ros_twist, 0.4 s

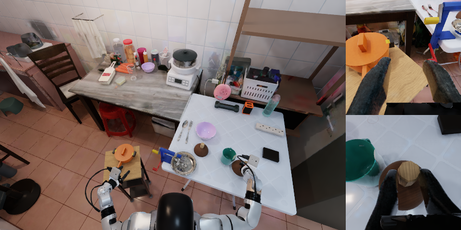R 332 -402 129, 71 -25 -65, -42 -90 -11, 25. L 282 305 115, 85 -39 -36, -44 -90 -6, 41. Camera -66 -7 1034, 65 4 -76, 4 -100 -2

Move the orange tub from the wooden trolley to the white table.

right_twist: {linear: {x: 0.028, y: -0.036, z: -0.080}, angular: {x: -0.08, y: 0.07, z: -0.09}}
right_gripper: {position: 0.000}
left_twist: {linear: {x: 0.021, y: 0.120, z: -0.082}, angular: {x: -0.05, y: 0.22, z: 0.51}}
left_gripper: {position: 0.040}
